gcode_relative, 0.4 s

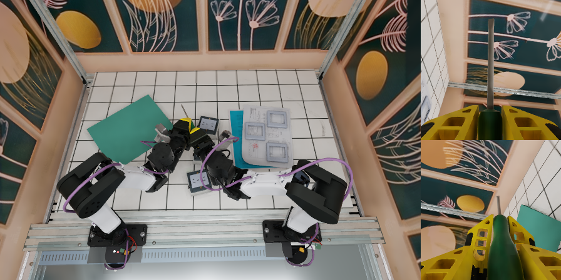R 292 17 201, 92 38 -6, 6 -29 -96, 38. L 346 49 188, 92 -40 6, 2 18 98, 18. Camera -142 -20 933, 49 -1 -87, -2 -100 0

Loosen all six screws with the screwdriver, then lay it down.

T1 G91 G1 X0.1 Y0.5 Z-0.5 A0.0 B0.0 C0.0 S37.0
T2 G91 G1 X0.0 Y0.0 Z0.0 A0.0 B0.0 C0.0 S0.0
